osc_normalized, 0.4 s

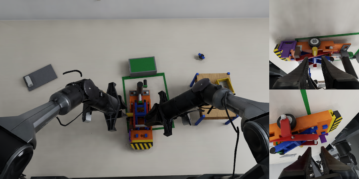R 221 -52 89, -19 73 -66, -96 -1 26, 20. L 257 37 87, 1 -49 -87, 100 1 1, 27. Camera 3 3 850, 41 -1 -91, -2 -100 0

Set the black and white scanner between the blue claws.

[0.131, 0.055, 0.417, 0.132, -0.274, 0.124, 0.60, 0.000, 0.000, 0.000, 0.000, 0.000, 0.000, 0.46]
